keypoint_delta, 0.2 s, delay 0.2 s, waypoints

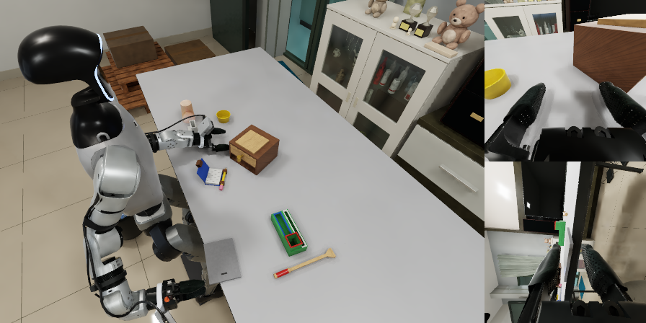R -106 713 209, 97 4 23, -2 100 -8, 30. L -63 691 738, 93 24 27, 27 4 -96, 78. Camera 719, 0 74 67, 100 0 0

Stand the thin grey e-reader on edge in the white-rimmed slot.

R493508504497493507498494514 L500500500
